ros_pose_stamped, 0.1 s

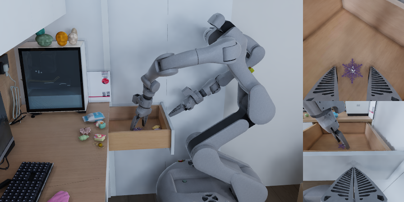R 221 -243 -54, 82 0 -57, -1 -100 -1, 0. L 443 -178 -100, 23 -28 -93, -77 -64 0, 94. Camera 561 1720 768, -10 -93 -34, -99 11 0
right_pose: {position: {x: 0.2209, y: -0.2425, z: -0.0543}, orientation: {x: -0.887, y: 0.006, z: -0.461, w: 0.001}}
right_gripper: {position: 0.0000}
left_pose: {position: {x: 0.4431, y: -0.1776, z: -0.1001}, orientation: {x: 0.890, y: -0.418, z: 0.166, w: 0.078}}
left_gripper: {position: 0.0940}

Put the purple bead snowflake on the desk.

right_pose: {position: {x: 0.2210, y: -0.2426, z: -0.0541}, orientation: {x: -0.887, y: 0.006, z: -0.461, w: 0.001}}
left_pose: {position: {x: 0.4443, y: -0.1770, z: -0.1023}, orientation: {x: 0.890, y: -0.417, z: 0.166, w: 0.078}}
left_gripper: {position: 0.0545}
